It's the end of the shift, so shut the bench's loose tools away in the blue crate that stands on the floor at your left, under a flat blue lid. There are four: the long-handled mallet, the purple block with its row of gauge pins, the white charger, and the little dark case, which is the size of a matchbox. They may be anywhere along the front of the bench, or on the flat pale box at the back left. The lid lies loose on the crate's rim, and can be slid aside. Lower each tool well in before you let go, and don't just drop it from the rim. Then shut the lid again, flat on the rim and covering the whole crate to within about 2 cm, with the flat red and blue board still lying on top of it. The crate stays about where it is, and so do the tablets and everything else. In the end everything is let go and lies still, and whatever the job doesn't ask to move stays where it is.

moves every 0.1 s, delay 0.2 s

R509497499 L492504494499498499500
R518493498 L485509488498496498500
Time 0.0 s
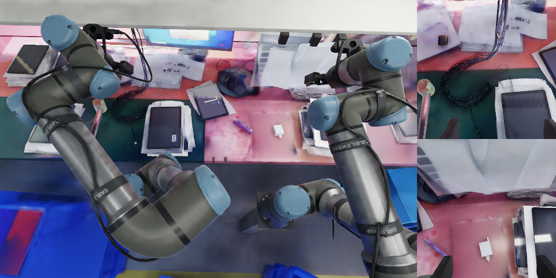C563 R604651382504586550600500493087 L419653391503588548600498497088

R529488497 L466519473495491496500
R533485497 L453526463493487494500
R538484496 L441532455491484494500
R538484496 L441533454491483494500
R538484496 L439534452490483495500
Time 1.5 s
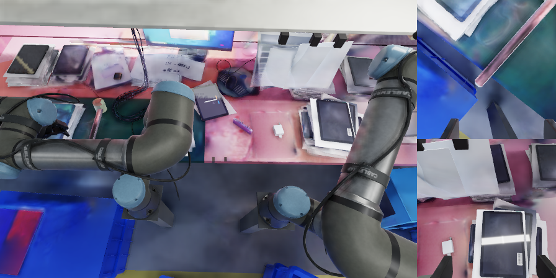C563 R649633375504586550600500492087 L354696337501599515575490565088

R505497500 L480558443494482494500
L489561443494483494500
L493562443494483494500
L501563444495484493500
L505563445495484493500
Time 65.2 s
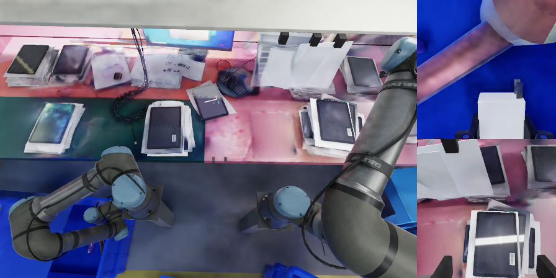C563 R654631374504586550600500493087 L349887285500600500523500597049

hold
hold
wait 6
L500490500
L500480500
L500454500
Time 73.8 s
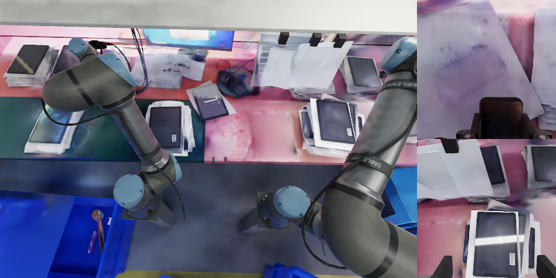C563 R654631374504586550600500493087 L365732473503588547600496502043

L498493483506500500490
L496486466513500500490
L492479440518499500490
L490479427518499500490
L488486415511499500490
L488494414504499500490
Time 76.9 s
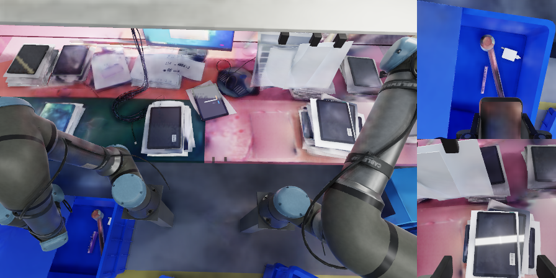C563 R654631374504586550600500493087 L332774268499600500599501510043

L492554432
L493559440
L494564445
L495570460
L496573469500499499490
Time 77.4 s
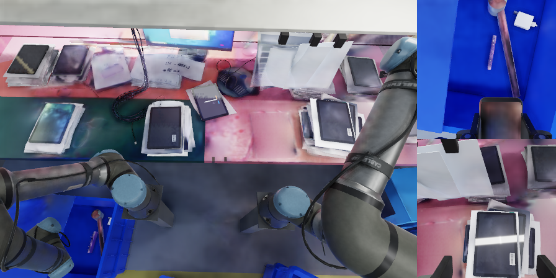C563 R654631374504586550600500493087 L327796239499600500599501511043

L498577484
L500578490
L501578498
L501578499
L501578501
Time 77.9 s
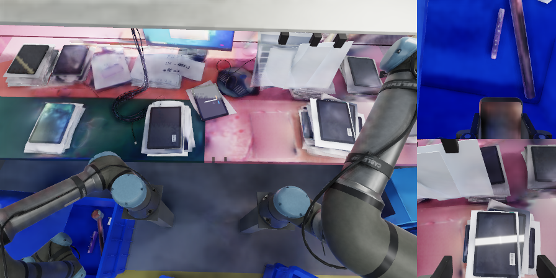C563 R654631374504586550600500493087 L325833226500600500599500512043

L501579501
L501575501
L501573501
L501559501
L502549502
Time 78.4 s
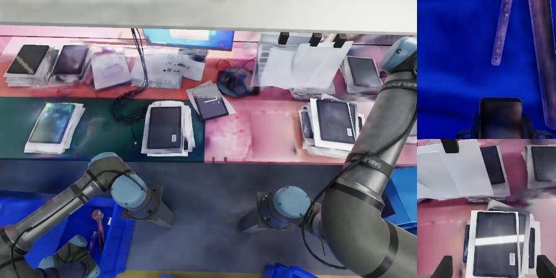C563 R654631374504586550600500493087 L325868226500600500599500512043

L501535501
L501531501
L501517501
L502509502
L502501501
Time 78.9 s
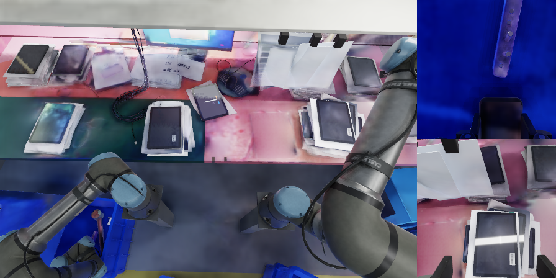C563 R654631374504586550600500493087 L325887226500600499599500512043

L501501501
L501501501
L501501501
L501501501
hold
L501501501500500500520
L500501501500500500520
L500500500500500500520
L500500500500500500514
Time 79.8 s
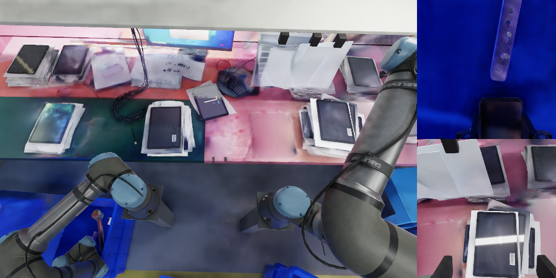C563 R654631374504586550600500493087 L325888226500600500599500512046

hold
hold
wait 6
L500488500
L500476500
L499456499
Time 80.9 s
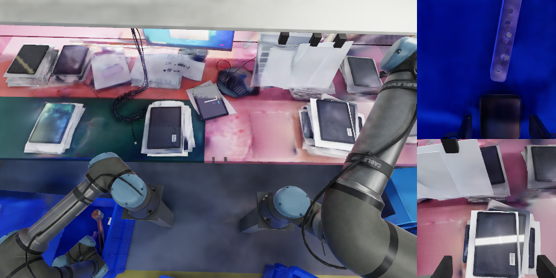C563 R654631374504586550600500493087 L325888226500600500599500512063

L498446498
L499432498
L499426498
L499420498
L499420498
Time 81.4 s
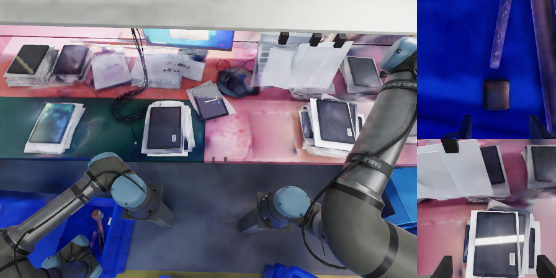C563 R654631374504586550600500493087 L325866227500600500599500512063

L500420498
L500421498
L498422501501501502500
L496422504503502504500
L485443521511507515500
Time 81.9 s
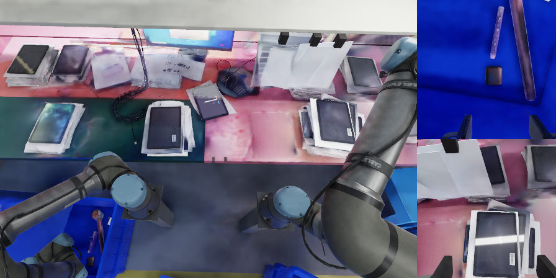C563 R654631374504586550600500493087 L325829226500600500599500511063

L475464536517512524500
L468490548521516533500
L467500547519516534500
L468508548518514536500
L468509548517513536500
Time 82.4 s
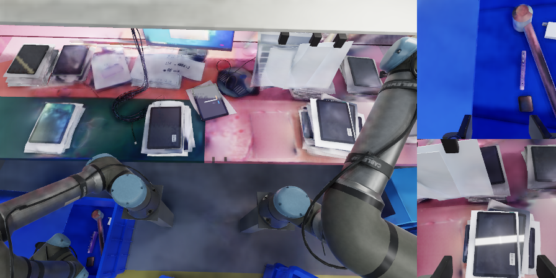C563 R654631374504586550600500493087 L316810240471593524595530499063

L475506539513510529500
L481505528509507522500
L491502513504503511500
L497501504502501505500
L500500499
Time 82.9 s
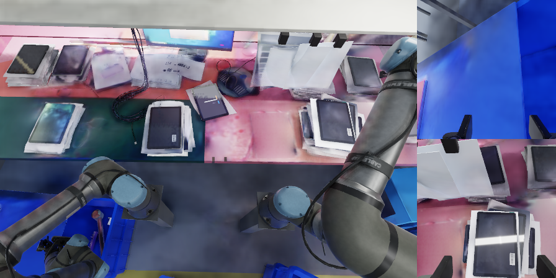C563 R654631374504586550600500493087 L305813258441564550572569496063

hold
hold
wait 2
L495514500
L491528500
L486542501
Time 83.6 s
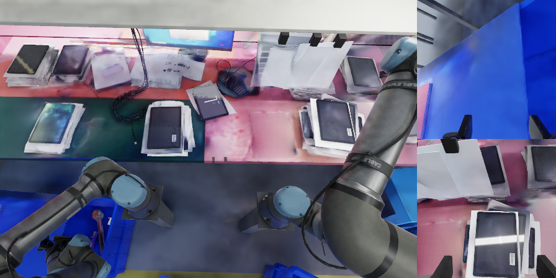C563 R654631374504586550600500493087 L305814258440562551570571496063

L484545501
L481538502500500499500
L481529502
L488514502500500499460
L496507501500500500460
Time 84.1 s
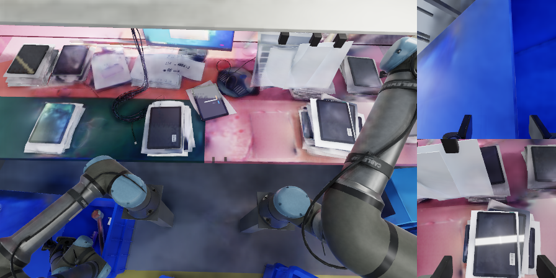C563 R654631374504586550600500493087 L298831259440562551571571496063

L500501501500500500460
L500501501500500500460
L500500501500500500471
L501500501500500500471
L501500501500500500472
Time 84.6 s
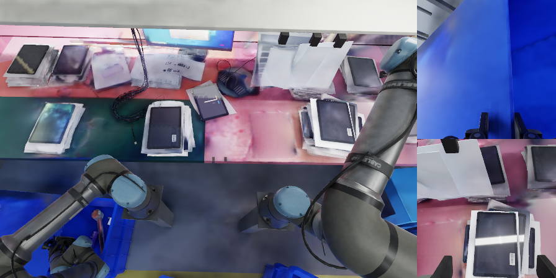C563 R654631374504586550600500493087 L296833259441563551571571496029

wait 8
L505499499
L511498499
L522496499
L528494498
L534492497
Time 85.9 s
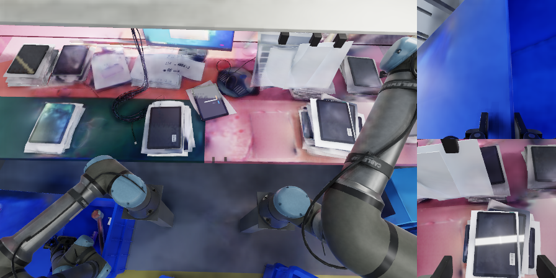C563 R654631374504586550600500493087 L299833259441562551571571496029

L536492497
L538491497
L538492497
L538491497
L539492497
